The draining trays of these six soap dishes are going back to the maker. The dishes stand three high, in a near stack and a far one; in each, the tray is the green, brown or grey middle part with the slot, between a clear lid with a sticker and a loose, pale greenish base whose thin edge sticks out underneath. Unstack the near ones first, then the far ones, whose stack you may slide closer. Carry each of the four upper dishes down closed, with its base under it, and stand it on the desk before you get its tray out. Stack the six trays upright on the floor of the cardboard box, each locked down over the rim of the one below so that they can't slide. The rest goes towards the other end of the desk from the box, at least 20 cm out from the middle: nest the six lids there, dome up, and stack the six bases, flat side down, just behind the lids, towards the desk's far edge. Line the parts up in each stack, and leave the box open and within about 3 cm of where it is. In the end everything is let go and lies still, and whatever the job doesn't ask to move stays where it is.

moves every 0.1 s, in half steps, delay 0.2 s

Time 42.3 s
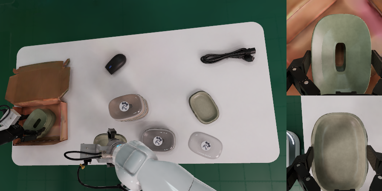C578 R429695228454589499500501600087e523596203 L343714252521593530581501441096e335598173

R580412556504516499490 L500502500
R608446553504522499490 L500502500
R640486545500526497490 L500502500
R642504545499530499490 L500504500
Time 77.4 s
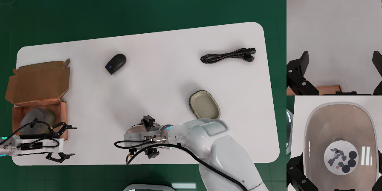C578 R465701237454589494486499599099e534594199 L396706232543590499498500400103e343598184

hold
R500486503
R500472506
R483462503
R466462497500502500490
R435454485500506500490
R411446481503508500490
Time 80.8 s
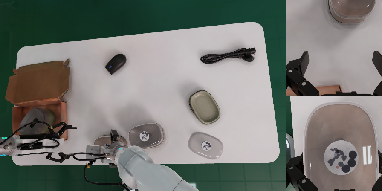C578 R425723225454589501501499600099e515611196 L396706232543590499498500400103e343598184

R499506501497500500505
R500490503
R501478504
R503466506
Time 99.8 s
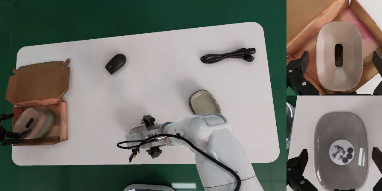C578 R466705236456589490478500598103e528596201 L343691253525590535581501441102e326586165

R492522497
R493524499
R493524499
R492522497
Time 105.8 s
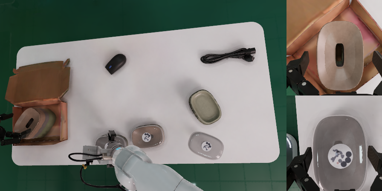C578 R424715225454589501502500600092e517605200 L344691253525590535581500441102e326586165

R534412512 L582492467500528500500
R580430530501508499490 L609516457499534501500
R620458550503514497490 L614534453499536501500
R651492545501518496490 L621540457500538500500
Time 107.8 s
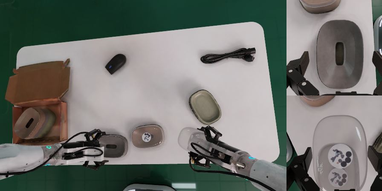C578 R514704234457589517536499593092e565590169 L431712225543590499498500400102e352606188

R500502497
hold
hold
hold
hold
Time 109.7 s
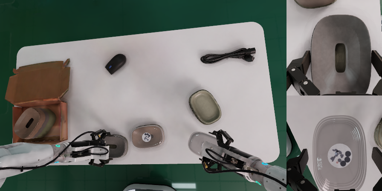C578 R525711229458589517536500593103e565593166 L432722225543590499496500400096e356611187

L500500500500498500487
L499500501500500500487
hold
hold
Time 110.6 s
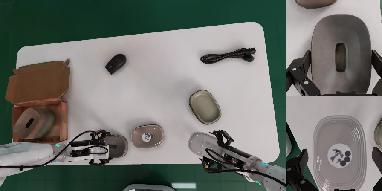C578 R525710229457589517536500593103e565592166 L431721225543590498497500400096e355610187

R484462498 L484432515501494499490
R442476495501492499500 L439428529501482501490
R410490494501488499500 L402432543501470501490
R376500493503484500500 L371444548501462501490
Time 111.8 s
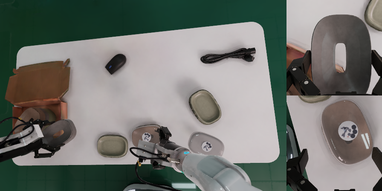C578 R468707230456589508518501598103e548598185 L377691243536590524554500416096e329589168

R348506470501482501500e401538544 L368456537501458501490
R353514465501482501500 L384480530501462501490
R359518465501482501500 L395506525501468501490
R395522482499488501500 L436532518500480500490
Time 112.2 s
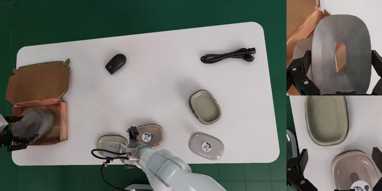C578 R440709227455589504507499600103e531603195 L352685250528590532575501434096e326585165

R428526492500492503500 L470544515501490499490
R466518497 L500530508
R487508493 L503512503
L503500503
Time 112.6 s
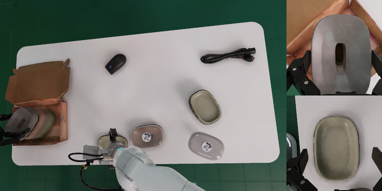C578 R425713225454589501502499600103e519607199 L343691252524590535581501441096e326586165

L501498504
L501498504
L501498504
hold
hold
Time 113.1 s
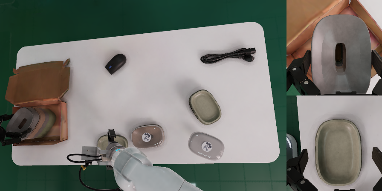C578 R425713224454589501502499600103e518607198 L343691252525590535581501442096e326587165

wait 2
R500514497 L501502501
R499530493 L501504501
R497532491 L501506499
R496526493 L500506497
R494520497 L500506500
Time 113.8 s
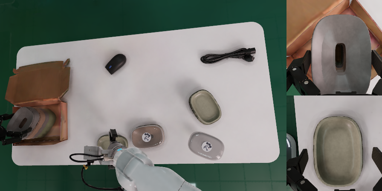C578 R426717224454589502502499600103e517609197 L343692253525590536581501442096e326587165

R496518496 L500506500
R494514497 L500504500
R494512497 L500504500
R493506499499500501472
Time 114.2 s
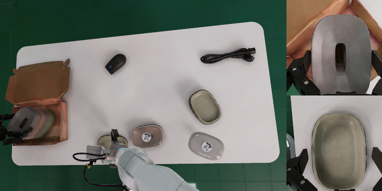C578 R426721225454589502502499600103e516611196 L343693253525590536581501442096e326588165

R494500497499500501472e494492508
R493496499500500500479e496490507
R497496503500500500488
R497496500500498500488
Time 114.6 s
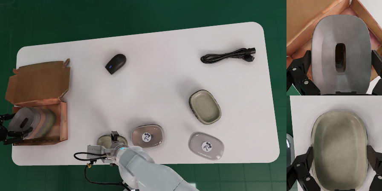C578 R426722224454589501502500600087e515611196 L343693253525590536581501442096e326588165

R497496500500500500488
R496496499
hold
hold
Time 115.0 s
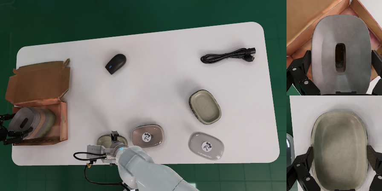C578 R425722224454589501502500600087e515610197 L343693253525590536581501442096e326588165

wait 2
R500478508
R503458517
R505416520 L499502499
R510386513
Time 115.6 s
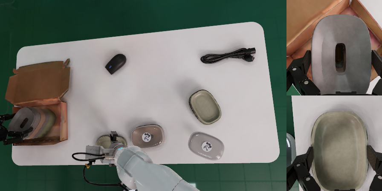C578 R425718225454589501501500600087e517607198 L343693253525590536581501442096e326588165

R538384541503510500490 L500502500
R570398571501518499490
R611442582501530499490 L501502501
R629474580501536499490
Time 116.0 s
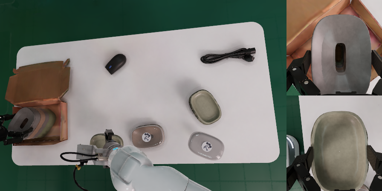C578 R430697230454589503507501600087e524598201 L343694253525590536581501442096e327588165

R648504568500540497490
R644508563499542499490 L501502499
R644512552499540499490
R642512545499540499490 L501502499
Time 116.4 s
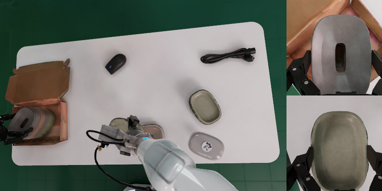C578 R454694245456589515532500595087e539593196 L343694253525590536581501442096e327588165

R643514537500540500490 L500502500
R643512531500540500490 L500504500
R644514524499540499490
R643512522499540499490 L500504500
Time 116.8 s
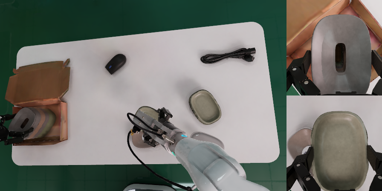C578 R480695254462588526556500583087e551592186 L343694253525590536581501442096e327588165

R643512534499540499490 L500504500
R644514544499540499490 L500506500
R634514548499538499490e510508482
R625518545500536500490e501512490
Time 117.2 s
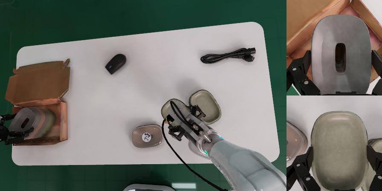C578 R507697262470589535576499565087e558591179 L343695253525590536581501442096e327588165

R589530528497526500490
R559536517497518500490
R520520511499508501490
R503510500
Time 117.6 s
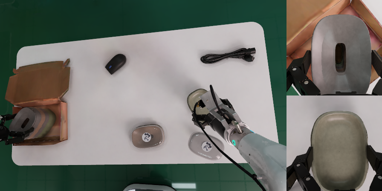C578 R527701269478589540587499550087e559592177 L343695253525590536581501442096e327589165

R497502497
hold
hold
hold
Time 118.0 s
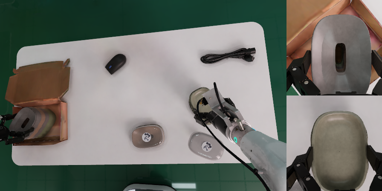C578 R527702270478589540587500549087e558593178 L343695253525590536581501442096e327589165

hold
R503512494 L500500500500500500514
R501522490 L499498501500500500507
R501528493 L500486503500500500506
R500528497 L499474504
R499518504500500500517 L497464506
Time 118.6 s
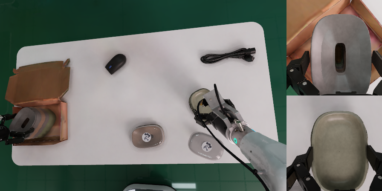C578 R527705269478589540587500549087e558594178 L344695253525590535581500442102e327588165

R499508507501500501517 L493462504
R499484507501500501514 L494458503
R503470503 L494454500
R486464494500490497500 L496468499
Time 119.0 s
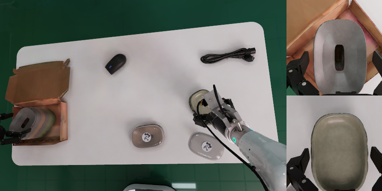C578 R527707269477589540587500549103e557595178 L344688253525590535581500442102e326586165

R472468483500480497500 L494486497
R438482463500462497500 L497496497
R417494450500448497500 L496496499
R399504440499440496500 L496496501
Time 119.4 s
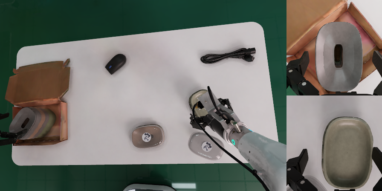C578 R520701265473589536579499562103e557593179 L344685253525590535581501441102e325584164

R390508440497438497500 L496496501
R385508442497436497500 L499496501
R386508444497438497500 L499496501
R383508444497438497500
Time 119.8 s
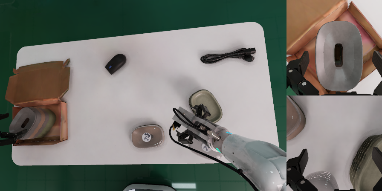C578 R501704252464591520544498590103e553594184 L343685253525590536581501442102e325584164

R383508444497438497500
R387506448499438499500
R393506451499440499500
R417506464499458499500
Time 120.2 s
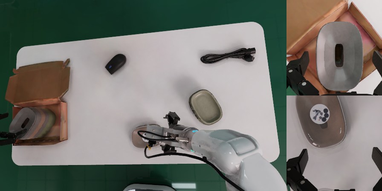C578 R480706239461592501501499600103e542595193 L343685253525590536581501442102e325584164

R435504477499470499500
R470504490501484499500
R487500498
hold
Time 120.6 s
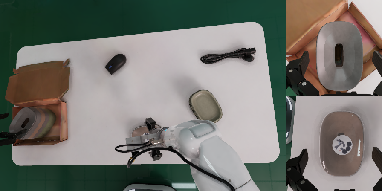C578 R468707233463592492478500598103e531596199 L343685253525590536581501442102e325584164

R506502500
R504502501
R504502501
hold
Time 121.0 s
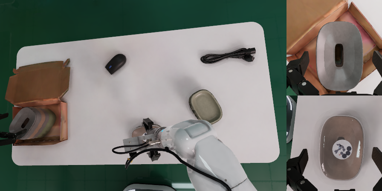C578 R467707234463592492478499598103e531596200 L343685253525590536581501442102e325584164

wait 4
R491512503500508500500
R484524504500516500500
R487530498500510500500
R496528496
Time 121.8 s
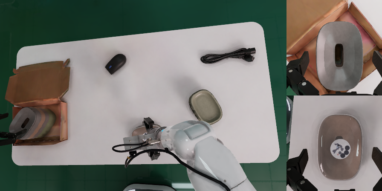C578 R466709235462593495484499599103e531597199 L343685253525590536581501442102e325584164

R499526499
R497522500
R494518500
R494514500
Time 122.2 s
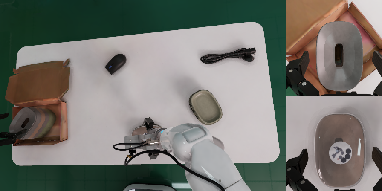C578 R467714235463593495485499599103e530600198 L343685253525590536581501442102e325584164

R494508500499500501477
R496504501499500501477
R494500500499500501483
R493500499500500500489
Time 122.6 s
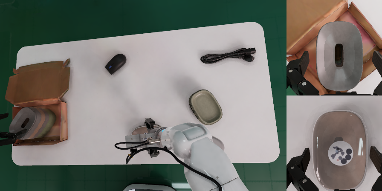C578 R467717235463593495485499599092e528601198 L343685253525590536581501442102e325584164

R494498497500500500489
R496500499500498500489
hold
hold
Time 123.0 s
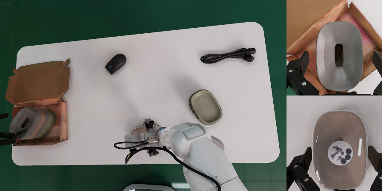C578 R466717235463593495485499599092e528601198 L343685253525590536581501442102e325584164

hold
hold
R500482506 L518492499499502499500
R501464510 L537486495499506499500
R520436511501506501490 L579496489500516500500
